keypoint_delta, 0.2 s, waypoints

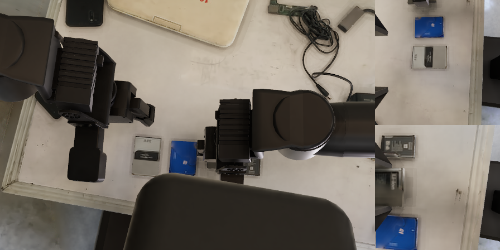R 91 818 108, 0 100 1, -100 0 3, 50. L -80 746 159, 21 98 -4, -97 21 7, 67. Camera 853, 3 98 19, 100 -3 0

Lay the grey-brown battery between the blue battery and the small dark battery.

R499507494485499497516499500 L500500500495501501504499500
